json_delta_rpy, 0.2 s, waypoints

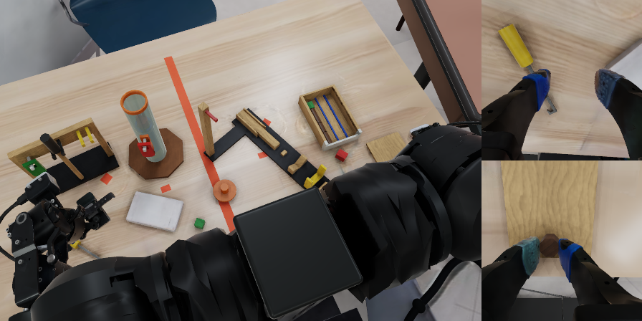R 120 -376 20, 36 0 -93, 0 -100 0, 16. L 255 251 61, 30 -8 -95, 26 -95 16, 39. Camera -46 67 798, 39 -16 -91, -37 -93 0

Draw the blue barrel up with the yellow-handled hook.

{"right": {"position": {"x": -0.1, "y": 0.0, "z": 0.1}, "grip": 0.00}, "left": {"position": {"x": 5.6, "y": 20.9, "z": -0.4}, "rotation": {"roll": 0.3, "pitch": 6.9, "yaw": 7.1}, "grip": 0.42}}
